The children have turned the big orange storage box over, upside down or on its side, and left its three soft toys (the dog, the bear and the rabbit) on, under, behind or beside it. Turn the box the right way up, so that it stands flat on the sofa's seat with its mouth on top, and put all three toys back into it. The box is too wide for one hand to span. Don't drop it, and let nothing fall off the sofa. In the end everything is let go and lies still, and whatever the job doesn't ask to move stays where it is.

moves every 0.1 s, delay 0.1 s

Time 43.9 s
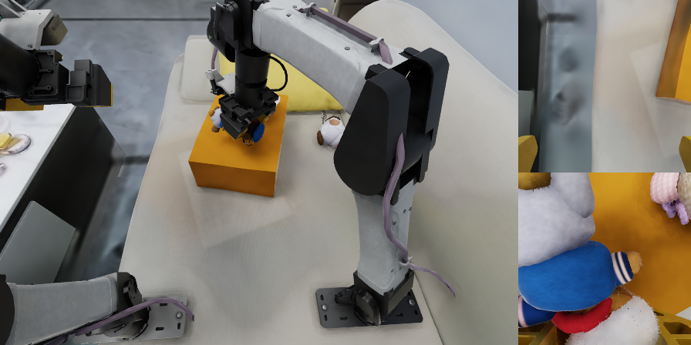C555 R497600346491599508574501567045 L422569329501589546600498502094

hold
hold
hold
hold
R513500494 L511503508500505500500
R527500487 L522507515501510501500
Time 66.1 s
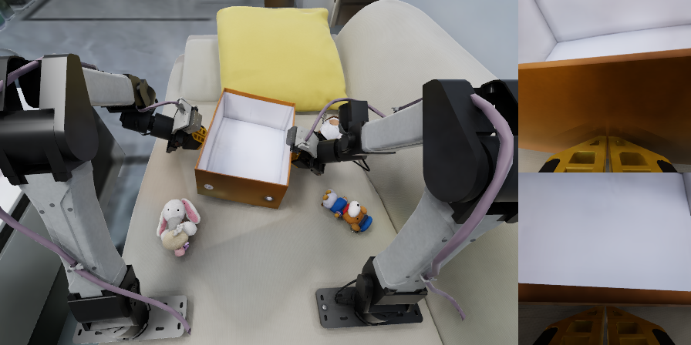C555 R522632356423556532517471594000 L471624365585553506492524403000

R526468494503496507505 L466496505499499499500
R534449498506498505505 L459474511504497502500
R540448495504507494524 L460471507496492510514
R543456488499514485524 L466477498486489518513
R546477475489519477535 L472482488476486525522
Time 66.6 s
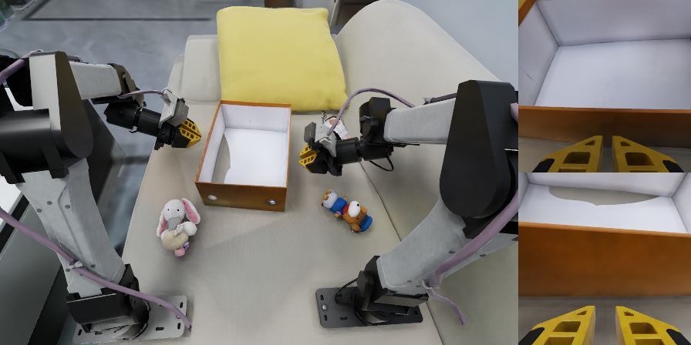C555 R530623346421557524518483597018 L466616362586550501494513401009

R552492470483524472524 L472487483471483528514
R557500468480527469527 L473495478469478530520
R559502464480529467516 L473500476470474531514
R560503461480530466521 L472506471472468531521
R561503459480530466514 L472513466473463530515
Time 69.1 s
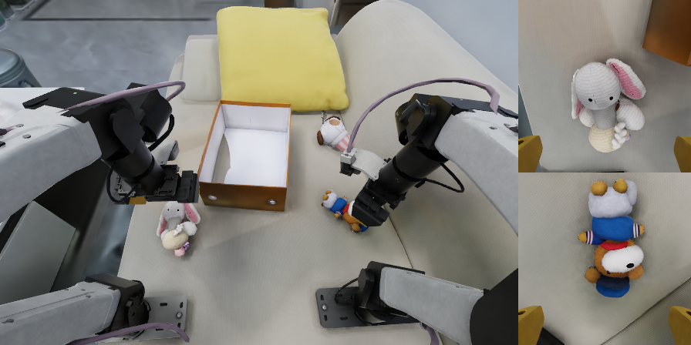C555 R563619311489599508564501577084 L448615309504599510600497497087

L496500501
hold
hold
hold
hold
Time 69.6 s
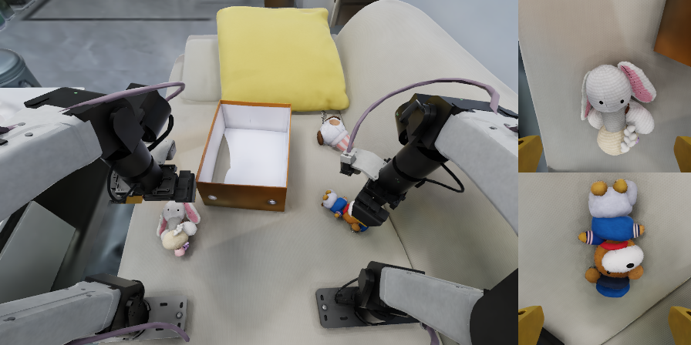C555 R563619311489599508564501577084 L447616310501600510600499498087

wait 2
R501510504500497500500
R501521507500495500500
R500539508499492500500
R498554502496490501500
R496553496495492501500
R494545493495494501500
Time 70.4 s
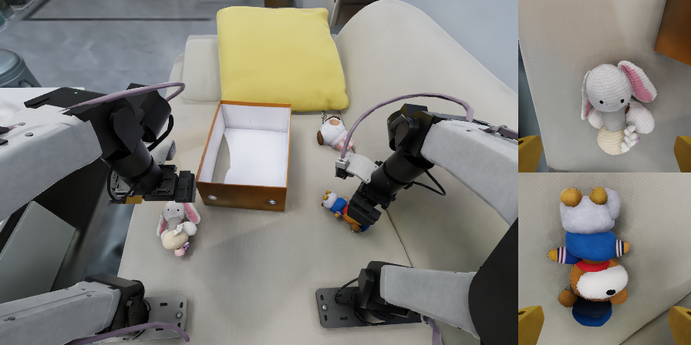C555 R564631317489599510559498580084 L447616310501600510600499498087

R493535492496496501495
R493531493496497501495
R493522492496498501490
R493515491496498501490
R494509492497498501490
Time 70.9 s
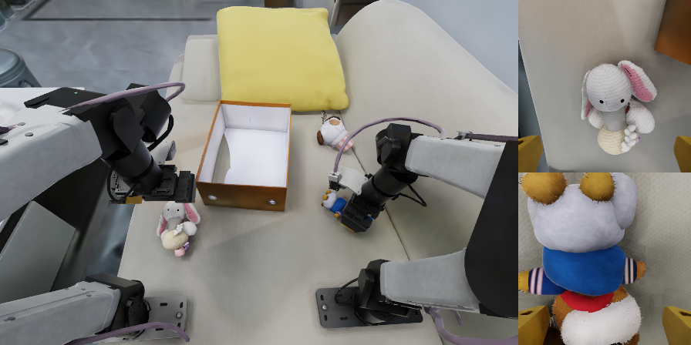C555 R564640317489599509559499581073 L447616309501600509600499497087

R495509493497498501490
R495509493497498501490
R495509493497498501490
R495507494498498501490
R497504497499499501490
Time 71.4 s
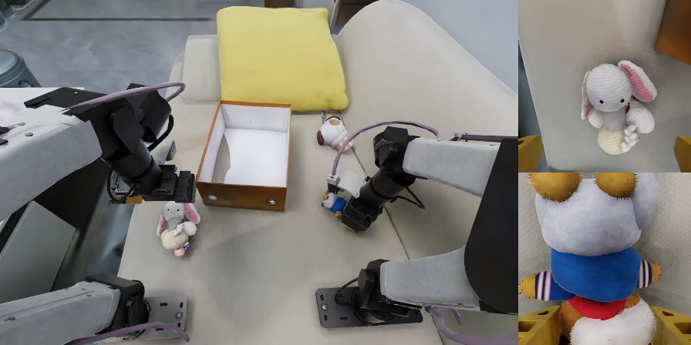C555 R563641316489599508558500582052 L447616309501600509600499497087

R498502498499499501490
R498502498499499501490
R498489497499499501490
R499476497499499501490
R501464500501499500490
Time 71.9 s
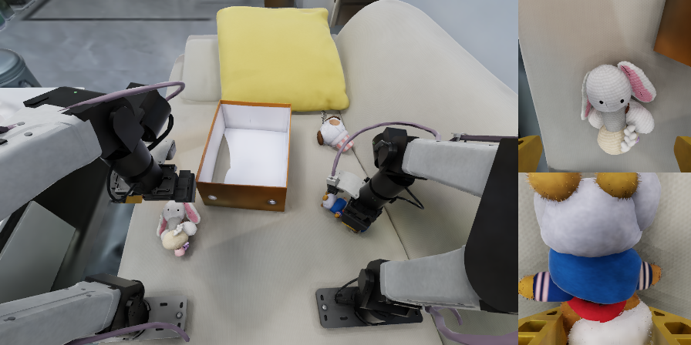C555 R562641312487599502558506582045 L447615310501600510600499497087

R504455512506500499495
R505463518509500499495
R505477515508500499495
R504487511505500499505
R503488509504500499500
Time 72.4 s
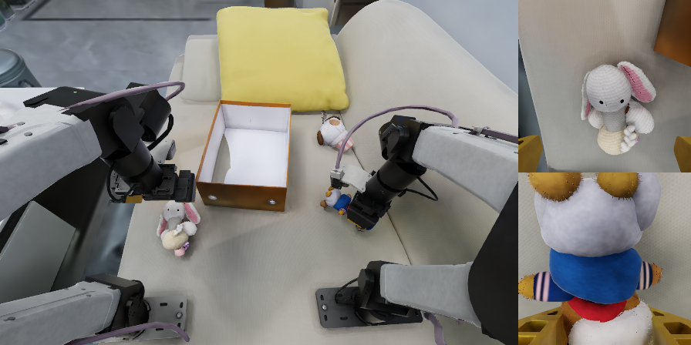C555 R562632313488599503557504582045 L447615310501600510600499497087

R503488509505500499500
R504488510505500499500
R503490509504500499500
R502493506
R501497502
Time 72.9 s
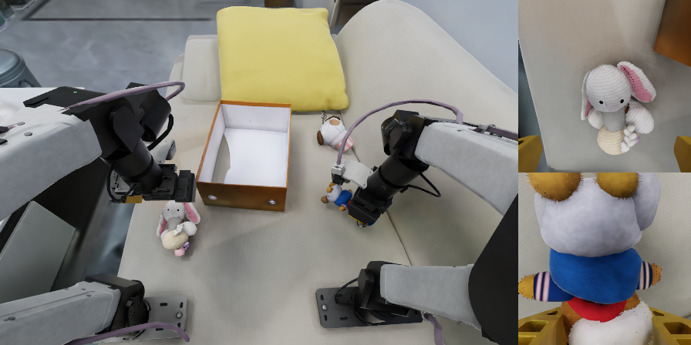C555 R563630315488599507557501582045 L447615310501600510600499497087

hold
hold
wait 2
R501486500499506499500 L500511500505502500500
R501473500498511498500 L500522501509503500500
R500453504497520495500 L499539498510504500500
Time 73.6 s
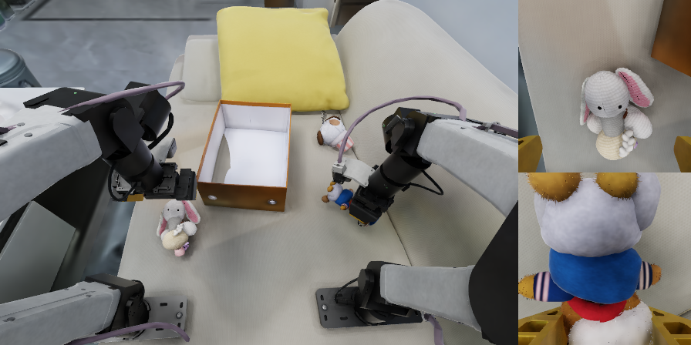C555 R563626313488599504559504581045 L448617313503598517600497497087

R498441507496527492500 L498550493507505501500
R486448512498531490500 L497549493503504502500
R477462517500534489500 L496543493499503503500
R465483517500534490500 L497535496498502503495
R459495518501535491500 L497533495496502503495
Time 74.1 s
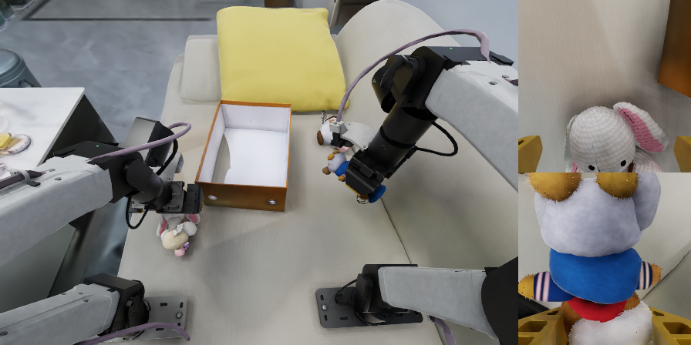C555 R553604317498600504578499562045 L448632316505596527600496493086

R453502520502536490500 L496525491496501503490
R450503522503538490500 L496517489496501503490
R445504525504539489500 L496512490497501502490
R442504526505541488500 L496511491498501502490
R439504528509541489500 L496511491498501502490
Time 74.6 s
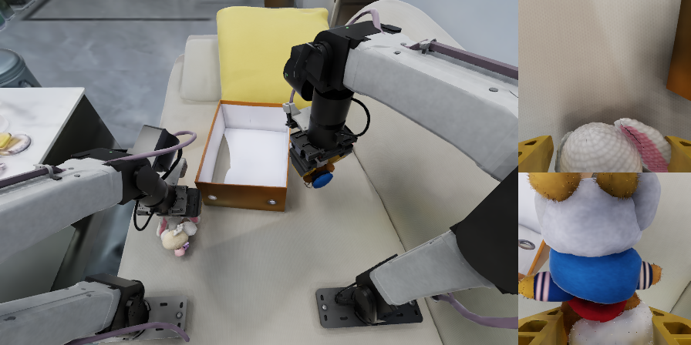C555 R527604324511599503594489533045 L448636316505597526600497492068

R437505530514541490500 L496511491497500502490
R451524525514535491500 L497508492498500502490
R465544520513530493500 L498504496499500502490
R486563512508521493500 L498503498500500501490
R500573505504513493500 L499500500500500501490
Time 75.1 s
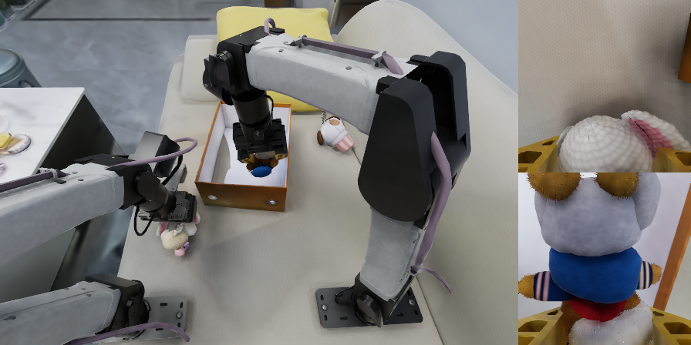C555 R503614334517598512598483496045 L447638314503597523600498492049

R510567497500508492500 L500500500500500500490
R511556495499504492500 L500500500500500500490
R510542496500503493500 L500487498500500500490
R509536496500502493500 L500474497500500500490
R510527496500501493514 L501461499502500500495
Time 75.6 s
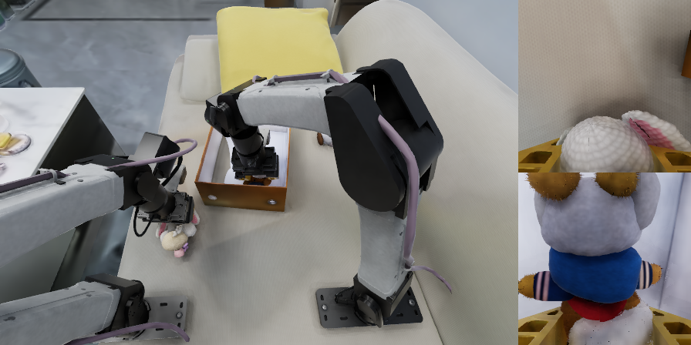C555 R503632334519598511598482490045 L446638309502599517600500492042

R510520496500501493514 L505449512508500498495
R509514496500501494508 L505460514508500498495
R508513496500501494500 L505475512507500498505
R508498496500501494500 L504486509504500498500
R508483496500501494500 L504488508504500498500
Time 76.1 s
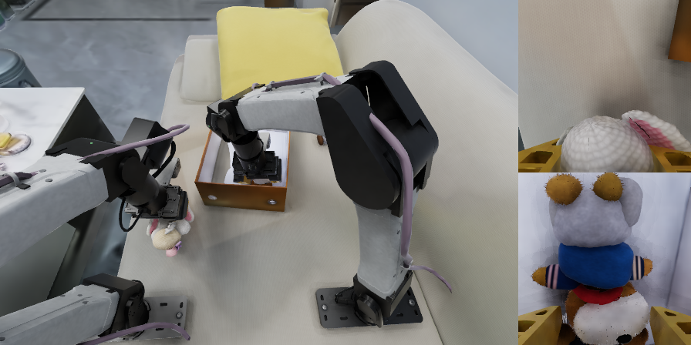C555 R504634334521597511597480490058 L446628310502598520600500492042

R506457499500501496500 L504488508504500498500
R499434506504501500500 L504488508504500498500
R510429517503493503500 L503489507503500498500
R524433526502486504500 L503492505
R542451533498477504510 L502496502
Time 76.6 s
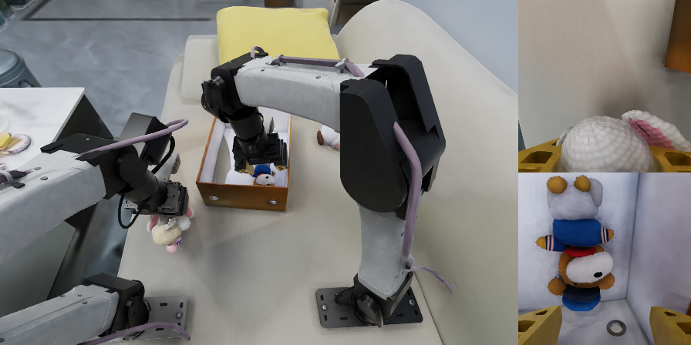C555 R507616333525597506597475493058 L447626312502597523600499492042

R554467537494470503510
R559481536493464503510
R559487535493460503506
R559490534494458504508
R557490537496457505506
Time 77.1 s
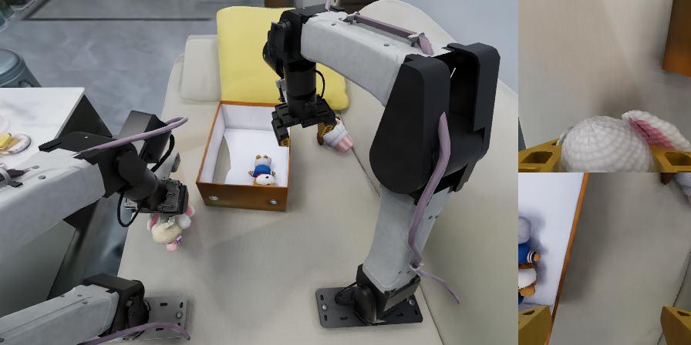C555 R535606349518598504594481529076 L447625312503597523600499492042

R557499537496455505508
R556509538495454504505
R554529536494453502500
R551542534496452502500
R541542526497457502500
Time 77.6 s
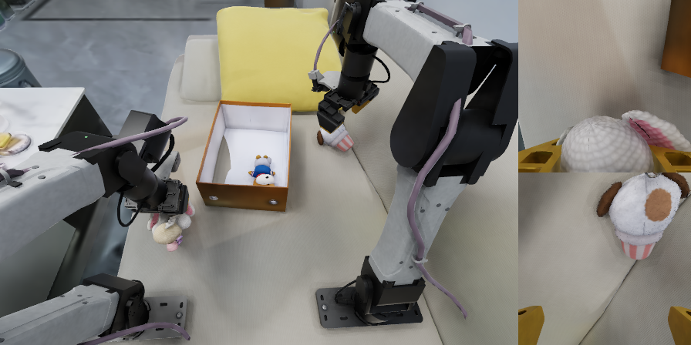C555 R562610367511599511571485569083 L447625312503597523600499492042

R532540516495462502500
R516530505494473502500
R505521500495483502500
R498513498497491502500
R498510498497495502500
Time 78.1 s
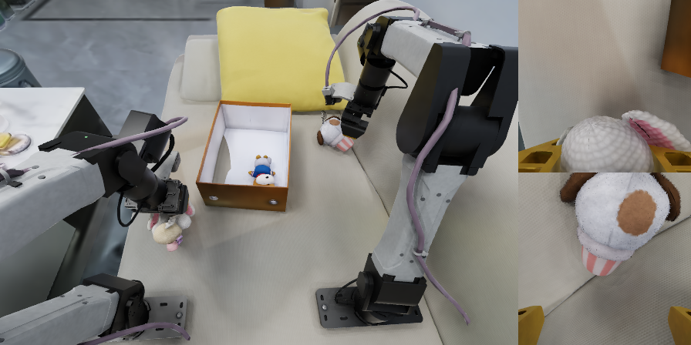C555 R571617373507599511546487588083 L447625312503597523600499492042

R499510497497498502500
R499510497497499502500
R499510497497499502500
R500508497
R501505498
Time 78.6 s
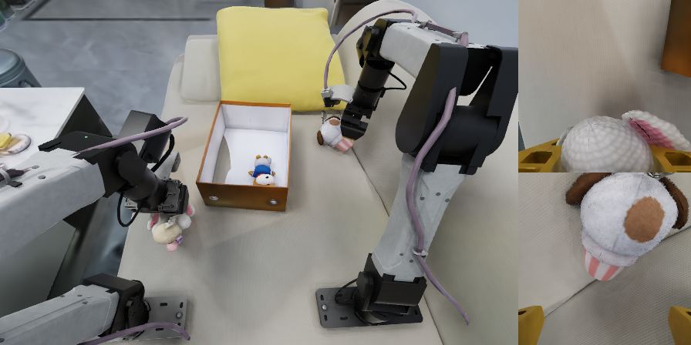C555 R570620372505599509544489589083 L447625312503597523600499492042

R501501499
hold
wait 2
R499507501502507499500 L505489506500503503500
R498514501504514499500 L510477512500507505500
R497524502505520498500 L518461525500513509500
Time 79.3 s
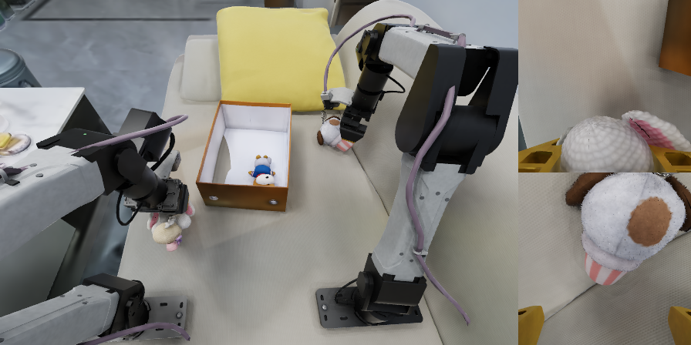C555 R570622372505599510546489588083 L448623313503597523599499490042

R497527502506524497500 L522453532499517513500
R499526504505519497500 L529458544499521516500
R499525503503512497500 L534467553500524517500
R500522504501506497495 L538485558499524518500
R500524502499503497495 L540498560499524519500
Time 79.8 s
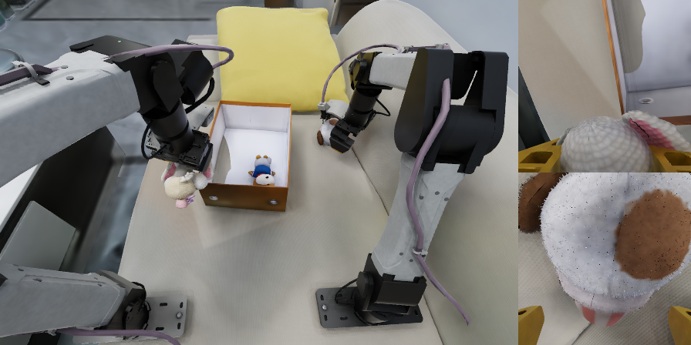C555 R571636373508599515564484575081 L463603333495597522592513463042

R499515501499502498490 L541505560499524519500
R499506501500501498490 L542507560498524519500
R499500502501501498490 L534524552499521517500
R499499503501501498490 L528542544500518515500
R498499502501501498490 L512563523499512512500
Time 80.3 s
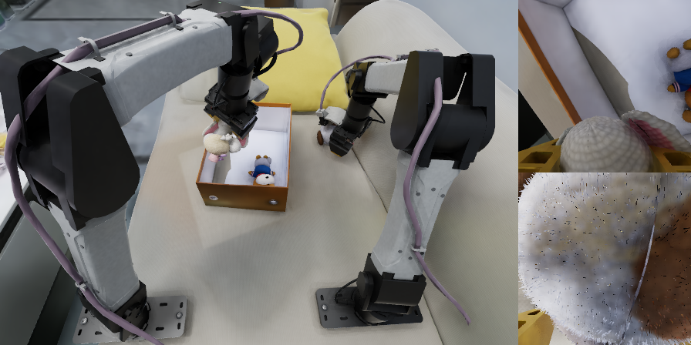C555 R571640373508599513564485575063 L481606357485596524575527439042

R498499502501501498490 L503574511499507509500
R498499502501500498490 L494570497496504508500
R497500501500500498490 L490566490493502509500
R497500500500499499490 L491554490494502508500
R497500500500499500490 L491546491495502507500
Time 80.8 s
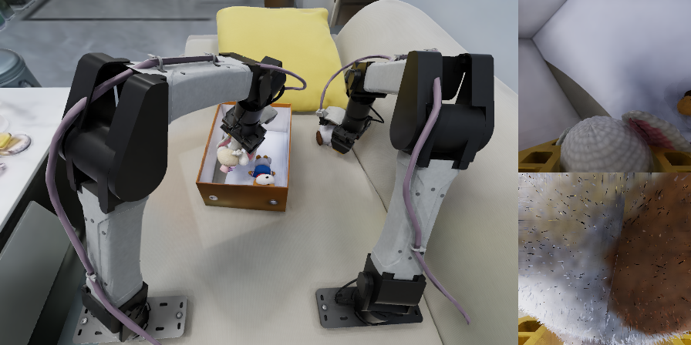C555 R571640373512598513565482574047 L484626362484595527571530437042

R497487499500499501490 L492535491496502506523
R497475498500499501490 L492527491496501506523
R497462500501499501490 L492523491495501506513
R497451504504500501495 L492522491496501506500
R498454511508500500495 L492507491496501506500
